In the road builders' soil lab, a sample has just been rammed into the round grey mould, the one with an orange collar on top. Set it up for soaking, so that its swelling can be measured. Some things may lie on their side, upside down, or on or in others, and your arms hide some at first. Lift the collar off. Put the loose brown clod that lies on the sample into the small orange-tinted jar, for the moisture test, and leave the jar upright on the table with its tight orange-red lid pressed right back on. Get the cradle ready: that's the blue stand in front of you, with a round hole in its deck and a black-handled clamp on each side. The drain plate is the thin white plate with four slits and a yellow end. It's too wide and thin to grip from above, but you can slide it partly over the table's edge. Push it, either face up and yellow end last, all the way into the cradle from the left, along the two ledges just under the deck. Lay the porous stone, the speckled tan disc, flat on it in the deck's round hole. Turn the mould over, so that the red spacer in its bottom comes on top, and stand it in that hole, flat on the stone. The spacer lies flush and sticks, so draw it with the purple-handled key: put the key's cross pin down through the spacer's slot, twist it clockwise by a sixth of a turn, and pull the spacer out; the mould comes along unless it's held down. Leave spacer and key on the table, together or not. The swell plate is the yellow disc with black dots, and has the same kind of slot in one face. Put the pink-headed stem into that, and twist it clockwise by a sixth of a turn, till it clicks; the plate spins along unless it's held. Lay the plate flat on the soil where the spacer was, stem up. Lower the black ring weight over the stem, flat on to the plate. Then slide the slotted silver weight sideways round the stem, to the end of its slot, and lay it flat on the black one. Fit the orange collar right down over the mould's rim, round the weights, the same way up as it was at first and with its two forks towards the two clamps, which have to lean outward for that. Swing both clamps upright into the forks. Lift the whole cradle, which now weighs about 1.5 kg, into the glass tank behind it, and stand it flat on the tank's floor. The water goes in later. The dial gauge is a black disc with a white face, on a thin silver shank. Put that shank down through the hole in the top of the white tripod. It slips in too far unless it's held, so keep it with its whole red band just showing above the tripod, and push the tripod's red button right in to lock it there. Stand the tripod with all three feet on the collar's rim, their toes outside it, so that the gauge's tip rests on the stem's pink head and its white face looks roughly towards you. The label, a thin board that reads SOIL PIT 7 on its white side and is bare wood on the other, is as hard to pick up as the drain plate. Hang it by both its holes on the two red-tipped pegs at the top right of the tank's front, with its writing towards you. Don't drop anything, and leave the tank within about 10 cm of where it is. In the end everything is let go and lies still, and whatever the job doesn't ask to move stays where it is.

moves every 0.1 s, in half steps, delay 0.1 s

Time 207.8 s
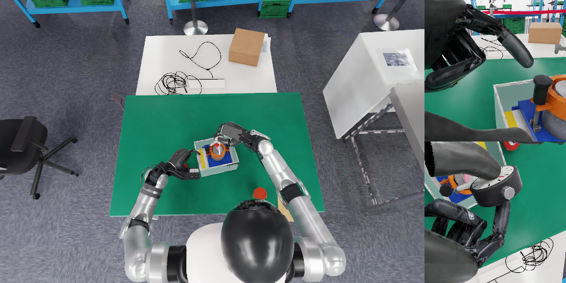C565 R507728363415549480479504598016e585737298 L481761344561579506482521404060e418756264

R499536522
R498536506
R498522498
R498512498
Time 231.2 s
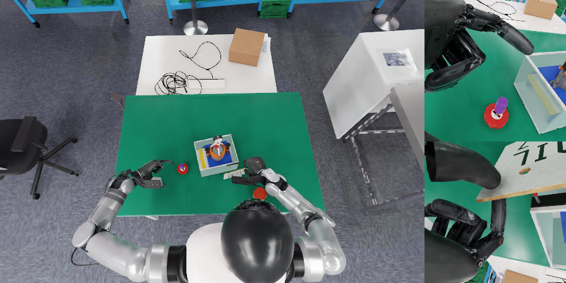C565 R543786340471595511480483597003e613756269 L446757327574564479472500404095e386731255

R497500512
R498498504
hold
hold
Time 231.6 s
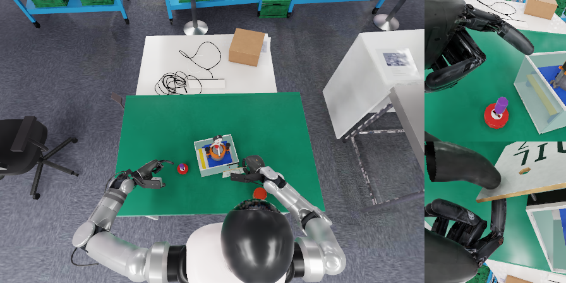C565 R542788343471595509483486597003e610757270 L446757327574564479472500404095e386731255

hold
hold
hold
R499502510500502500500
R499502520
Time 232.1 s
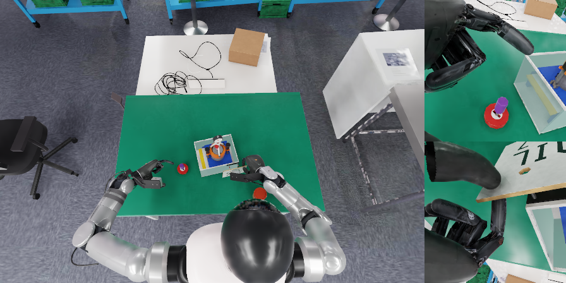C565 R541788344471595509483486598003e610756271 L446757327574564479472500404095e386731255

R497502522
R497502520e478504503
R495502516e476506502
R495506512
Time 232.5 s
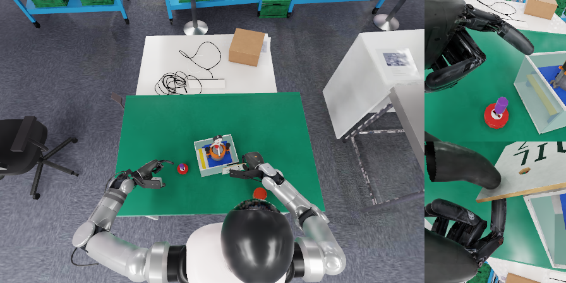C565 R541788348472595510483485597003e607756273 L446757327574564479472500404095e386731255

R497506514
R497504516
R499502510
hold
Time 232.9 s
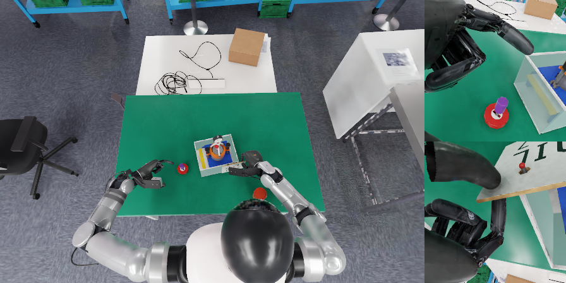C565 R540789351471595509484486598003e604756274 L446757327574564479472500404095e386731255

hold
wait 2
R500500500500502500534
R500500500500502500534
R500500500500500500521
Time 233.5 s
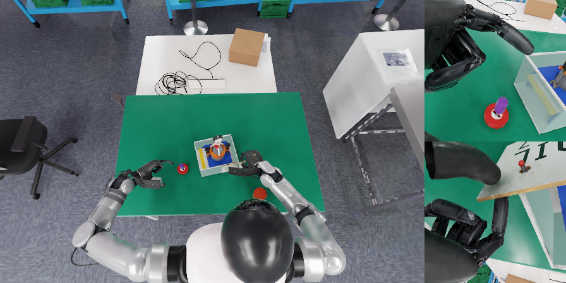C565 R540789351472595509484486598018e604756274 L446757327574564479472500404095e386731255

R500500500500500500505
R508476497
R518450495
R543426483499498508512
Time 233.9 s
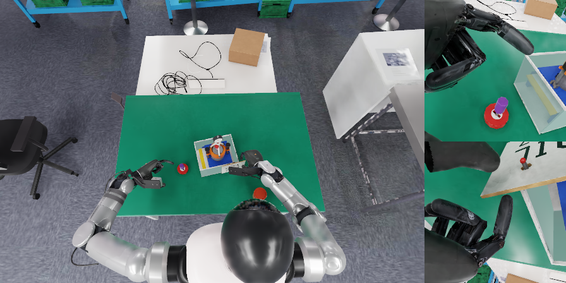C565 R541786350471595509484486598029e606756274 L446757327574564479472500404095e386731255

R564414472495498514512e544502469
R590420462491498519521e555502456
R597428456488496527517
R613450451486496527524
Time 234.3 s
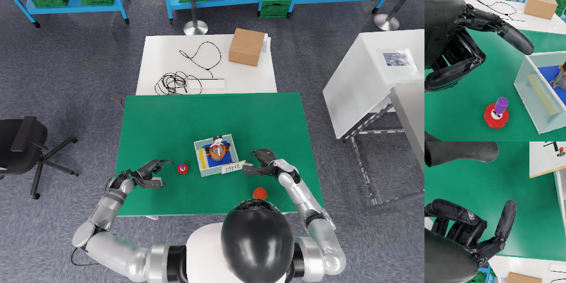C565 R554769344458591503483489598048e615755268 L446757327574564479472500404095e386731255

R619462448486496529519
R625478444484494529527
R627486442484494529520
R619490446484496525522
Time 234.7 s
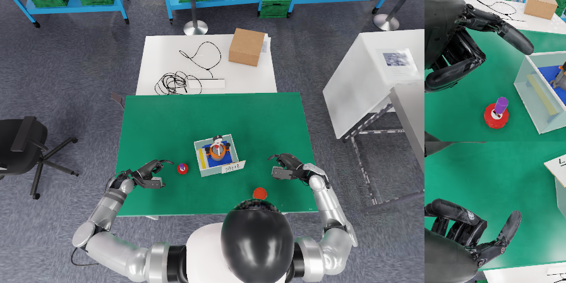C565 R576760333438578491479494598079e632750256 L446757327574564479472500404096e386731255

R611488449484496525516
R582490463489498519508
R558494474491500511500
R527496484494498504500
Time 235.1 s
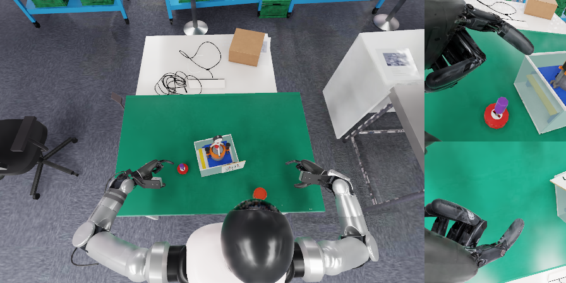C565 R595756324426565483477499597096e643743247 L446757327574564479472500404096e386731255

R512500495
hold
hold
hold
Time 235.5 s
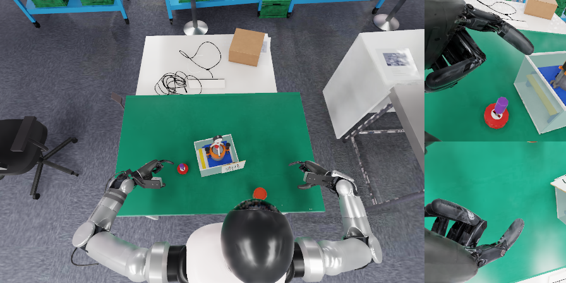C565 R598756323426564482476499597096e644742245 L446757327574564479472500404096e386731255

hold
hold
hold
hold
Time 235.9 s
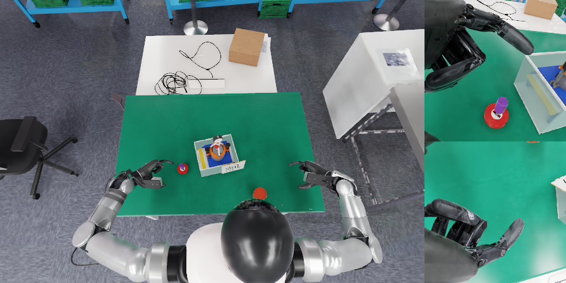C565 R598756323426565482476500597096e644741245 L446757327574564479472500404096e386731255

hold
hold
hold
hold
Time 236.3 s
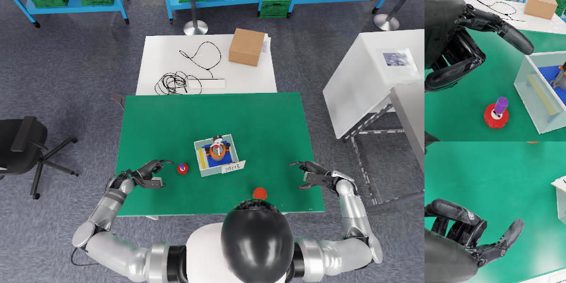C565 R598756323426565482476500597096e644741245 L446757327574564479472500404096e386731255

hold
hold
hold
hold
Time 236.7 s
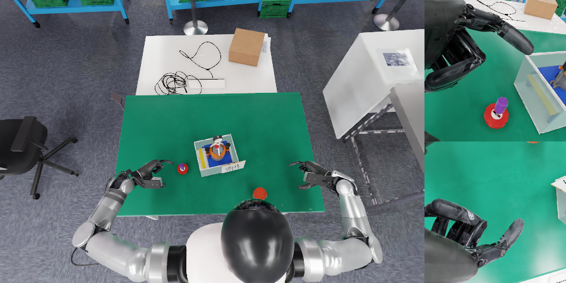C565 R598756323426565482476500597096e644741245 L446757327574564479472500404096e386731255

hold
hold
hold
hold
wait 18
done
